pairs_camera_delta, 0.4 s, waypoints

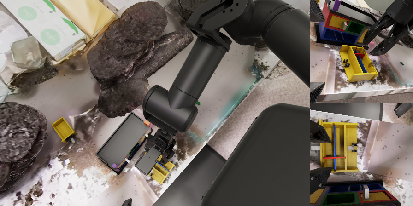R -1 192 855, -14 50 86, -80 -56 19, 49. L -51 337 799, -1 -69 73, 62 56 54, 108. Camera 946, 0 -31 -95

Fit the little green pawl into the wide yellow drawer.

R: position x=+0 y=-5 z=-16 rotation rx=+1.7 ry=-3.5 rz=-7.2 grip=+11 | L: position x=-3 y=-10 z=-11 rotation rx=+1.0 ry=+3.0 rz=-1.0 grip=-26
